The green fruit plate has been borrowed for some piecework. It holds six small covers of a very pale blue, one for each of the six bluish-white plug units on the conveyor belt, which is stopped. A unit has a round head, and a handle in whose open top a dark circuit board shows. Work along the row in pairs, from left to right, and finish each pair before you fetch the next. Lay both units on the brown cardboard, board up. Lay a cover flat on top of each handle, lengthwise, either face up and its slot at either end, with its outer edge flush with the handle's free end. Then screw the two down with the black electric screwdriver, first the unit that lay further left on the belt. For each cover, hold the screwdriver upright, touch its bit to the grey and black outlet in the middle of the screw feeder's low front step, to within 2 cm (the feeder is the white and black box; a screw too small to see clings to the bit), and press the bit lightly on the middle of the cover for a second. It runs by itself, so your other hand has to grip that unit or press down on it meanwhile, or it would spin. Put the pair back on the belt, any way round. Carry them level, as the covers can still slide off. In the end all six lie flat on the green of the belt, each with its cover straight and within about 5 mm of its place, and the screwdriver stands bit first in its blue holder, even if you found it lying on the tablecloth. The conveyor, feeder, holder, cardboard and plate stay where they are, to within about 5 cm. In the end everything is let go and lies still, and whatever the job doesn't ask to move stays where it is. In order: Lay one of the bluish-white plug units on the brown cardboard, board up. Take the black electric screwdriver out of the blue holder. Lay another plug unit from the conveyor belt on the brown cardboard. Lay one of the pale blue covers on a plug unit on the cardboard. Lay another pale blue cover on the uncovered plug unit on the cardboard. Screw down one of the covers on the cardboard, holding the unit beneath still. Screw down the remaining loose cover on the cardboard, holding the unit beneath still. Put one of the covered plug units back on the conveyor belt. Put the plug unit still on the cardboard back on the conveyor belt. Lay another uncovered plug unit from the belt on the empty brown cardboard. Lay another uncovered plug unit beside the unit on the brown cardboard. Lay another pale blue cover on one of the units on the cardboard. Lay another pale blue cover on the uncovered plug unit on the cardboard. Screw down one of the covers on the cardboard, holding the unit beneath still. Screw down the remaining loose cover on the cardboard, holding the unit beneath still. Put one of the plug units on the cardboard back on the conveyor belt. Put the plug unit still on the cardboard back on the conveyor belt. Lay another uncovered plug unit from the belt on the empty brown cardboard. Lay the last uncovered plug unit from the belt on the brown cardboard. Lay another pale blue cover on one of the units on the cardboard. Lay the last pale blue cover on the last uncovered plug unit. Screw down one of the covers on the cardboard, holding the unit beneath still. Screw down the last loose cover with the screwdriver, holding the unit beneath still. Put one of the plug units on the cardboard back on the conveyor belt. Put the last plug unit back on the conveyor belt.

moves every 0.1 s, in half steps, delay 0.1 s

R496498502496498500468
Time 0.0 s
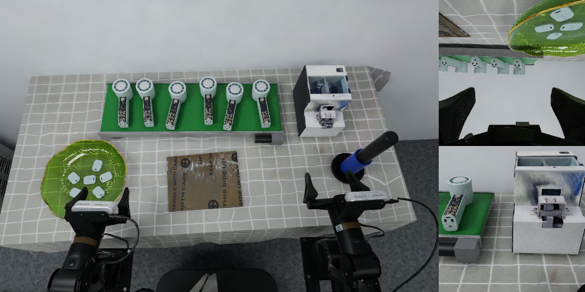C567 R573673307492523597600499508100 L432679297504537593400503503100

R492494502492496498468
R482488507484490495481
R471480511478484493500
R457474520470476491500
R445474527465470488500
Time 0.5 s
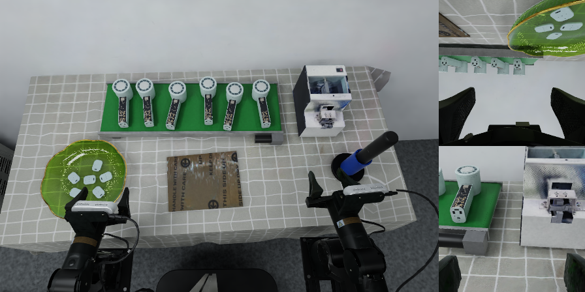C567 R570671308487533594599499514068 L432679297504537593400503503100

R430476537461464486500
R422480544459460486500
R409486552459456486500
R399488557461452488500
R385490565466450490500
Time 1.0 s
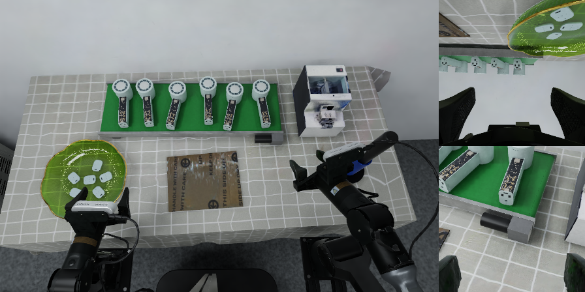C567 R555667317469560574592500539068 L432679297504537593400503503100

R375490570470448495500
R366488576478448497500
R360486577482448501500
R356492577486450503500
R354494573492450506500
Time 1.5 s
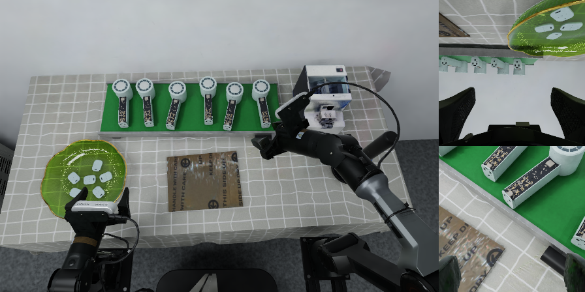C567 R529666333450574545573509568068 L432679297504537593400503503100

R354500573496452508500
R354502573499454512500
R354504575503456514500
R356502575507458516500
R360502573513460519500
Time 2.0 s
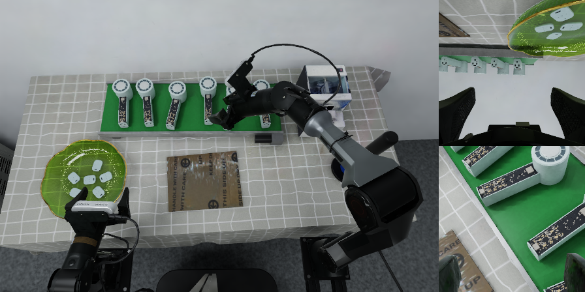C567 R499667350434570525549515586068 L432679297504537593400503503100

R363504570515462521500
R369510562519464521500
R375514554519464523500
R382520540521464523500
R389526529521464525500
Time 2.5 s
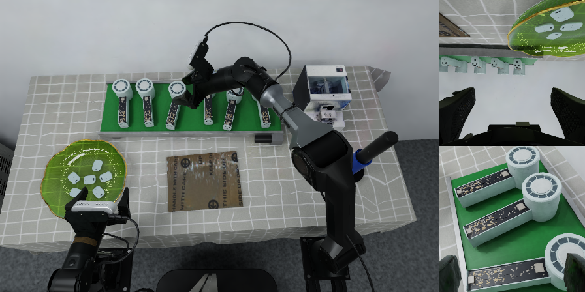C567 R472671367420558515525511596068 L432679297504537593400503503100

R395534513523464525500
R400538499525462527500
R413540482525464527500
R425538468525464527500
R444530463521470525500
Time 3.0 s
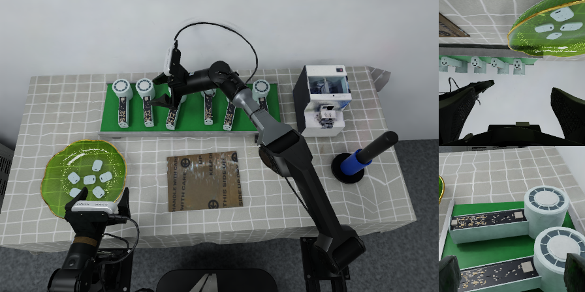C567 R452681370409541502502498600068 L432679297504537593400503503100

R456524462519474521500
R471514471513480517500
R481504477511486513500
R489496483506490508500
R495494488504494504500
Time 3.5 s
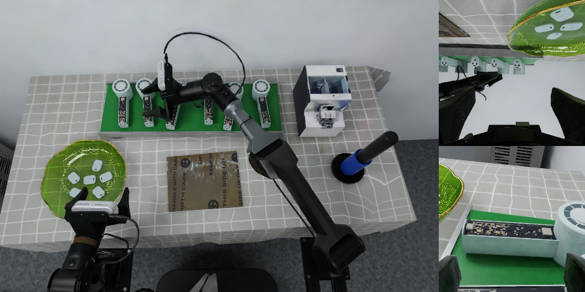C567 R445687365405531493489489599068 L432679297504537593400503503100

R494492490504494502500
R496492490
R496494490
R496496490
R496498492
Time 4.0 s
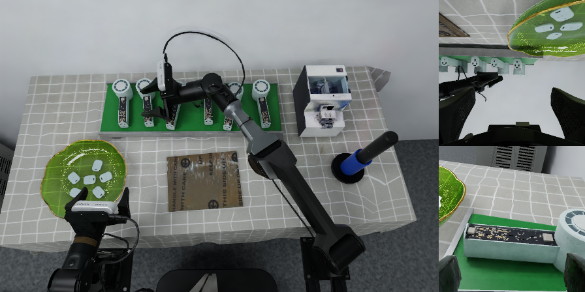C567 R445686365405529493488487598068 L432679297504537593400503503100

R496498492
R496498492
R496500492
R498500494
R498500496
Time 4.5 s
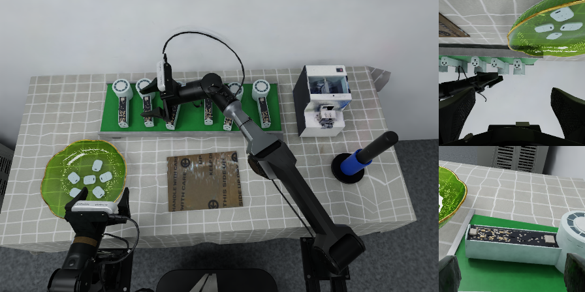C567 R444686364405529492488486598068 L432679297504537593400503503100

R498498496
R498498496
R498498496
R498500496
R498498496
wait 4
R502494500498500498505 L500498500496500502472
R506490504496502496505 L500494500492500502472
R516476507494506492500 L500488504484500505485
R524462509492508490500 L500478508478502505500
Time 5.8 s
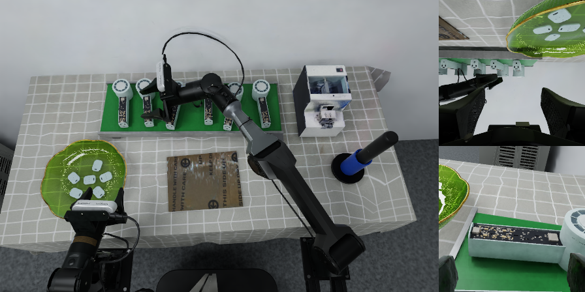C567 R445686364405531491487488598072 L431680297503540591400502502073

R542440510489512485500 L501472518470502509500
R558426511489518483500 L501470526464504508500
R593410522487528479500 L500474538459506510500
R621400534485538477500 L500478548455508510500
R643400531485546475500 L497484562456510508500
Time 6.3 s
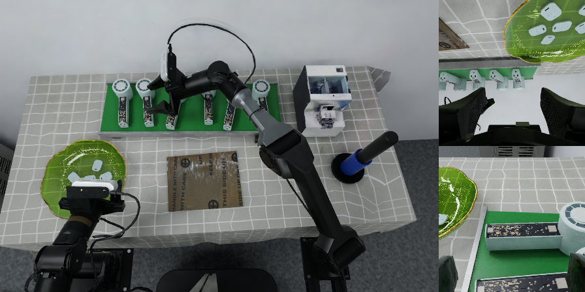C567 R455674363410543495494500600072 L431675302501561579400496504072

R653404523485550475500 L499488570456512504500
R656416507487550477500 L500488586460516502500
R658426495487550479500 L499488596462518502500
R661438482489552481500 L499484614468522500500
R664446472491552484500 L496484626472526499500
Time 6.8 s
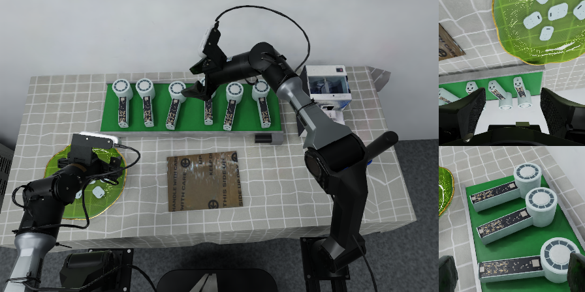C567 R485656363420559516526510596072 L430673318504582557401494516072

R664458458493554486500 L496488636478530497500
R663466450493554486500 L497492640482532497500
R659480437495554488500 L497498642488534495500
R655488431497556488500 L497504640492534496500
R652502423498556490500 L498510636496534494500
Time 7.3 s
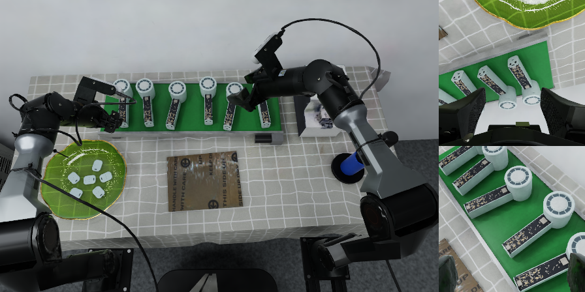C567 R518648351437569536558512580072 L428672348515590542407498537072

R648512419498556490500 L498516632500534494500
R646526417500558492500 L498518620502532494500
R642534415502560492500 L501520608506530494500
R640544417504562492500 L502518586506524496500
R640550419504566492500 L503514568506520496500
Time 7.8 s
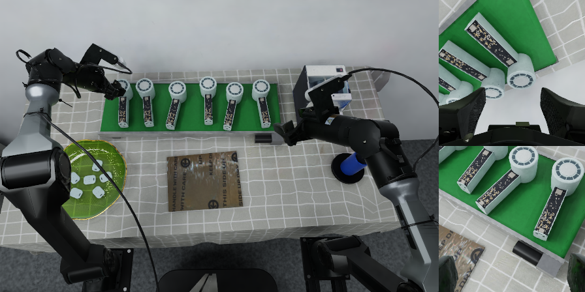C567 R547652331460574554585509552072 L426677375525589539417499556072

R640552427506570494500 L506508544504516496500
R639552433506572494500 L507504528502512496500
R638532452508572494500 L505500512500506496500
R636514468508572492500 L506496504
R627498478506568492500 L506494500
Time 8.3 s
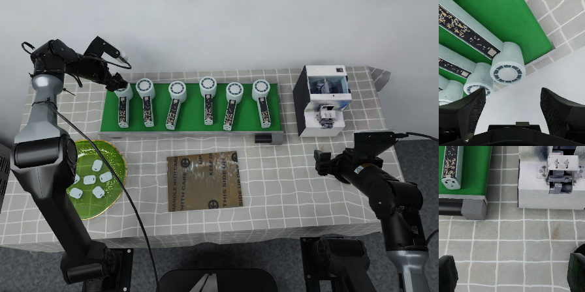C567 R575661316493575566600504505072 L426680383529588539422498562072

R619490478506566494500 L506494500
R599488477506554494500 L506494500
R581488476506546494500 L504496500
R557490483504530494500
R541490488504522496500
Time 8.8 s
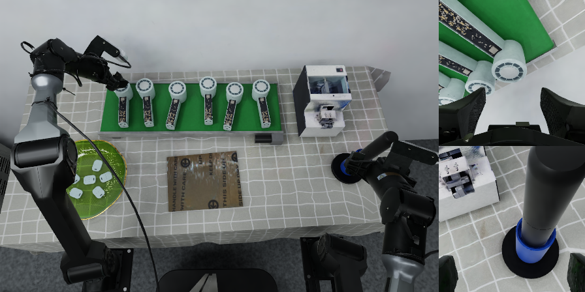C567 R595661311522574564594502466072 L426680383530587538422499563072

R524490495504512496500
R514490499504506496500
R508492500504502496500
R508492500504502496500
R506492500
